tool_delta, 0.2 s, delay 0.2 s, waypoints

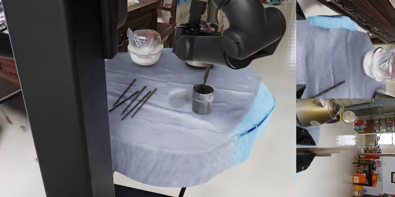R 258 434 1170, 57 22 79, 81 0 -59, 16. L -285 602 1217, 34 60 73, 90 3 -44, 108. Camera 729, 0 52 85, 100 0 0

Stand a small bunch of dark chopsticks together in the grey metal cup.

R440499506500499500484
